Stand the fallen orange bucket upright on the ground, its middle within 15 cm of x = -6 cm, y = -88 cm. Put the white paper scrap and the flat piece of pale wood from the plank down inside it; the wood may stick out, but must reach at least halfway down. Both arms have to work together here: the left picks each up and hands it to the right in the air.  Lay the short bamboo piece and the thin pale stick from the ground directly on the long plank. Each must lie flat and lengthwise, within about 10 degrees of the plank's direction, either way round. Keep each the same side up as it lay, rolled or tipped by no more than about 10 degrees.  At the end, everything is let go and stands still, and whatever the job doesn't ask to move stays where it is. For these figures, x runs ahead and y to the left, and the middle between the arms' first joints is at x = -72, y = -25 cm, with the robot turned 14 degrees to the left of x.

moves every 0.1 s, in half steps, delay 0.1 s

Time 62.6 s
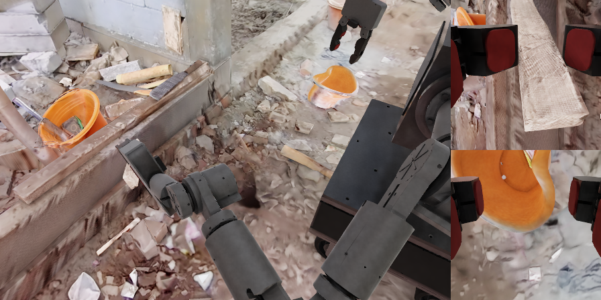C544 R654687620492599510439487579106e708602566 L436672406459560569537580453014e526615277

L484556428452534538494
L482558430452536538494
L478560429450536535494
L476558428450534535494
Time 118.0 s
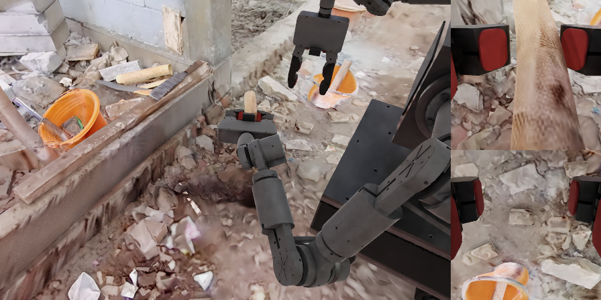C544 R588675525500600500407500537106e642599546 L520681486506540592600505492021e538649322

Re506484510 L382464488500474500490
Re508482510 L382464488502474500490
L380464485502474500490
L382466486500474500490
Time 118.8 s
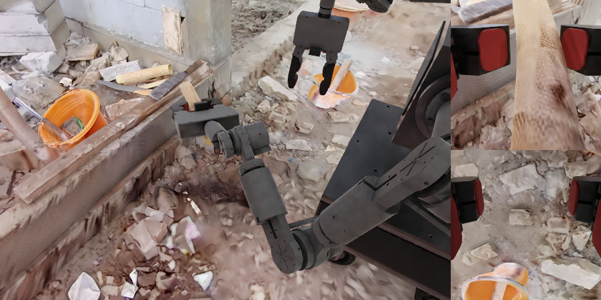C544 R588675525500600500407500536106e642597548 L468667480470540587595504531021e537647331

Re506484508 L378472485500474500490
L379474483500474502490
L381474484500472502490
L381474484500472500490
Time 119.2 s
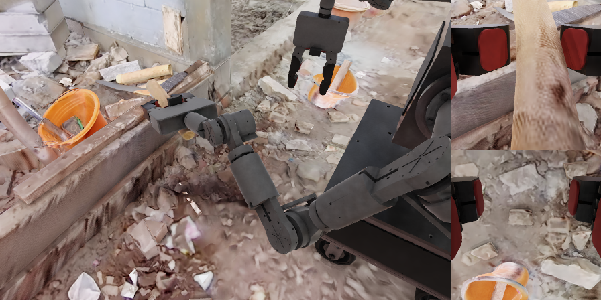C544 R588675525500600500407500536106e643595548 L442662476453541579587504549021e535642340

L382478484500474500490
L382482484500476500490
L414508500500484500490
Re505488505 L441530515502490500490
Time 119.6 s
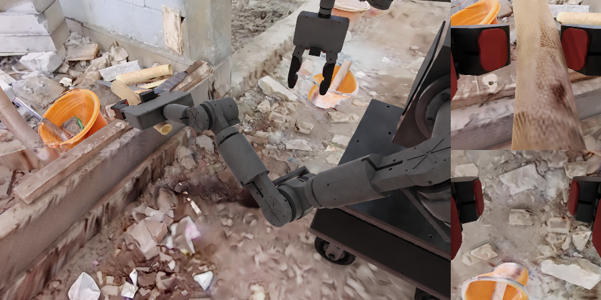C544 R588675525500600500407500536106e643595549 L418660474441540570577505563021e533635350

Re505488505 L466540521
L481544518
L486530515
L490524514
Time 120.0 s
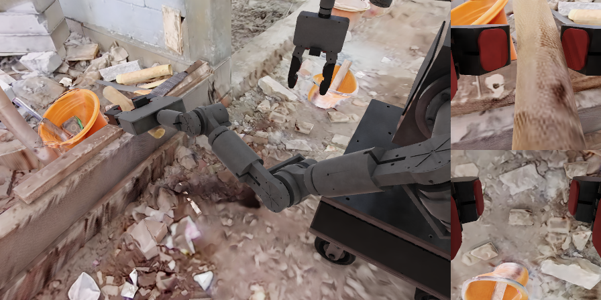C544 R588675525500600500407500536106e644594549 L413671477440541568576504565021e532631355

L494510507e490490500
L497498503e491496494
hold
hold
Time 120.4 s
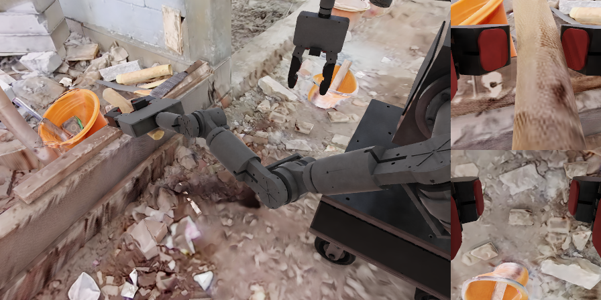C544 R588675525500600500407500536106e644594549 L412672478440541569576504565021e531630356

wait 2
L500502500
hold
L500504500
L500504500
L500504500
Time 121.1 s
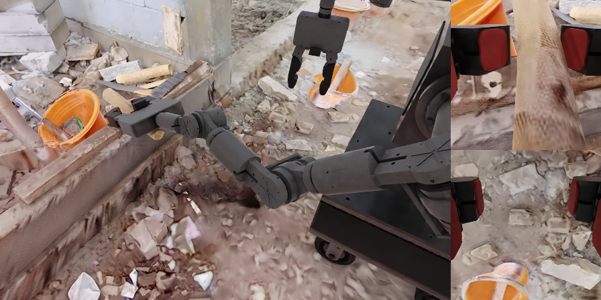C544 R588675525500600500407500536106e644594549 L412673478440541569576504565021e531630356

L500506500
L500504500
L500504500
L500504500e491496494
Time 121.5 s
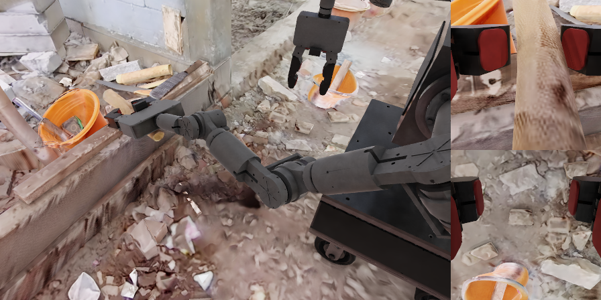C544 R588675525500600500407500536106e644594549 L412674478440541569576504565021e530630356

L500504502e491496494
L498504500
L498504500
L498504500
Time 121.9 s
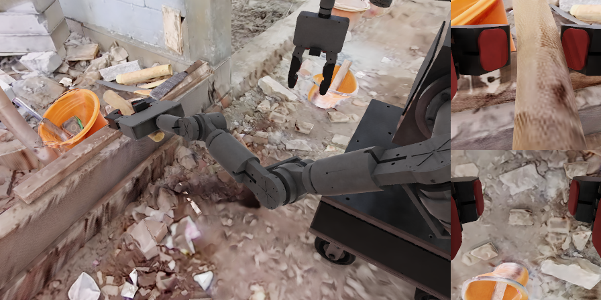C544 R588675525500600500407500536106e644594549 L412674479440540569576504565021e530629355

L500504500
L500504500
hold
L500502502
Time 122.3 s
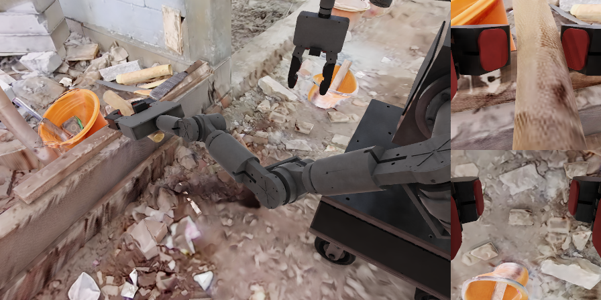C544 R588675525500600500407500536106e644594549 L412675478440541569576504565021e530629355

L500506502
L500504500
L500500500
hold
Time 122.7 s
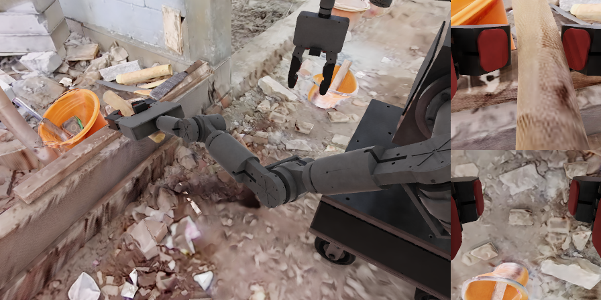C544 R588675525500600500407500536106e644594549 L412676479440540569576504565019e530629355

hold
hold
L500502500500500500516
L500500500500500500516
L500500500500500500516
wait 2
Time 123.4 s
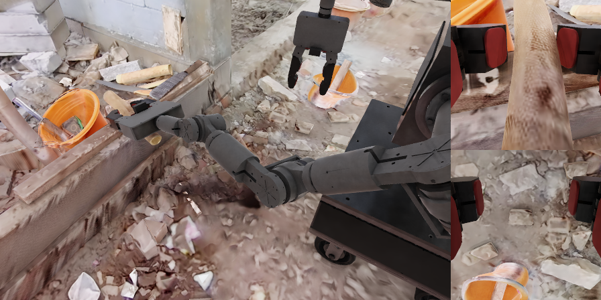C544 R588675525500600500407500536106e644594549 L412675479440540569576503565029e530629356

L500500500500500500506
L500500500500500500506
hold
hold
